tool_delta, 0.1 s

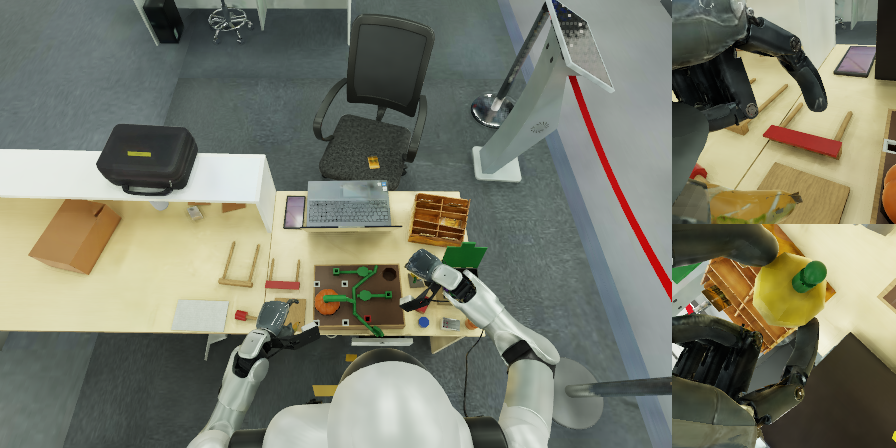R 267 1125 397, 16 95 27, -81 -3 59, 39, tips 27 107 127, 18 152 137, 2 107 74, -20 110 78, -39 109 74. L -135 1112 258, 34 92 19, 11 16 -98, 55, tips 55 -102 121, 63 -164 129, 28 -105 68, 7 -114 72, -12 -119 68. Camera 1291, -1 89 46, 100 1 0

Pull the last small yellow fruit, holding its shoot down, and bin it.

R485476506500500503461t500500500i500500500m500500500 L500500500500500500504t500499500i500501500
